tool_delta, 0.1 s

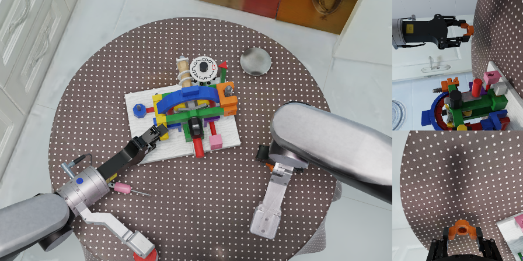R 154 995 269, 4 100 9, -95 1 31, 43. L -67 953 316, 74 13 65, -16 99 -3, 16. Camera 1075, 0 95 32, 100 0 0

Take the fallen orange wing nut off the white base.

R479520461496498463457 L500500500500500500484
